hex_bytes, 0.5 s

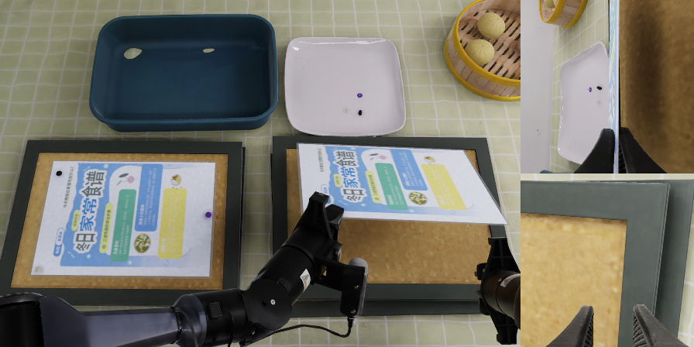R 347 776 169, 10 94 34, 5 33 -94, 20. L 111 701 253, 51 48 71, -3 84 -55, 1. Camera 866, 0 91 41, 100 0 0

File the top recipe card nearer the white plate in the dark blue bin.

800800800800800800CB55C566B55A8117FB7FAFFF
